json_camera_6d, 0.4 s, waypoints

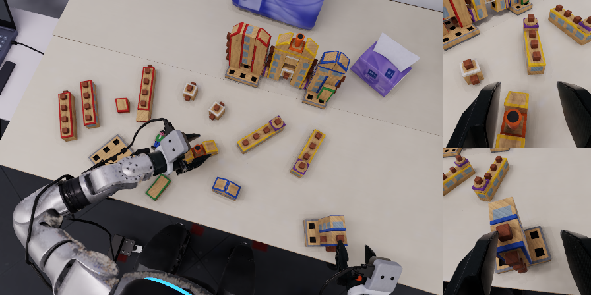R 273 207 700, 7 -67 74, 97 23 11, 55. L -47 -2 780, 80 -30 53, 48 84 -25, 49. Camera 857, 0 -29 -96
{"right": {"position": [0.273, 0.207, 0.700], "rotation": [0.245, -0.707, -0.663, 0.967, 0.229, 0.113], "gripper": 0.055}, "left": {"position": [-0.047, -0.002, 0.780], "rotation": [0.370, -0.448, -0.814, 0.478, 0.843, -0.247], "gripper": 0.049}}

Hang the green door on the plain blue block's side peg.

{"right": {"position": [0.267, 0.213, 0.687], "rotation": [0.137, -0.717, -0.683, 0.989, 0.142, 0.049], "gripper": 0.056}, "left": {"position": [-0.047, -0.002, 0.780], "rotation": [0.370, -0.448, -0.814, 0.478, 0.843, -0.247], "gripper": 0.049}}
